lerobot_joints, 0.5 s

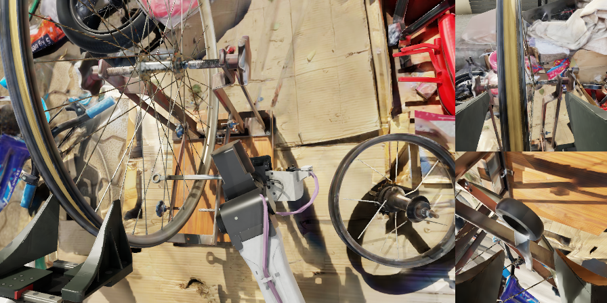R joints 25 112 119 -72 -5 109, 406 9 209, 35 26 -90, -92 -6 -38, 55. L joints -41 80 120 -22 -35 13, 317 87 587, 96 -9 26, -8 -100 -4, 84. Camera 304 -209 958, 20 29 -94, 5 -96 -28
{"right_j1.pos": 24.6, "right_j2.pos": 112.2, "right_j3.pos": 118.9, "right_j4.pos": -71.6, "right_j5.pos": -5.3, "right_j6.pos": 108.9, "right_grip.pos": 63, "left_j1.pos": -41.1, "left_j2.pos": 80.2, "left_j3.pos": 120.3, "left_j4.pos": -22.2, "left_j5.pos": -34.6, "left_j6.pos": 13.0, "left_grip.pos": 97}

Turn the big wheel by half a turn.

{"right_j1.pos": 24.6, "right_j2.pos": 112.2, "right_j3.pos": 118.9, "right_j4.pos": -71.4, "right_j5.pos": -5.3, "right_j6.pos": 108.9, "right_grip.pos": 69, "left_j1.pos": -41.1, "left_j2.pos": 81.2, "left_j3.pos": 121.8, "left_j4.pos": -23.3, "left_j5.pos": -38.8, "left_j6.pos": 13.1, "left_grip.pos": 98}
